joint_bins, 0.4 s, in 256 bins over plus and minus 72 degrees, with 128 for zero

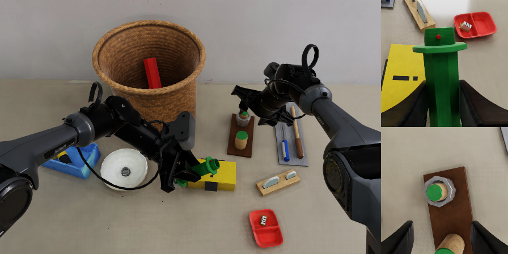R joints 12 134 -108 12 48 25, 537 -177 88, 36 22 -91, -33 -88 -34, 51. L joints -25 120 -86 -53 57 96, 347 -30 118, -9 -71 -70, -99 2 11, 26. Camera -15 -27 723, 63 1 -78, 2 -100 0

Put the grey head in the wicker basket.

132 147 97 116 140 94 133 128 128 128 128 128 128 0
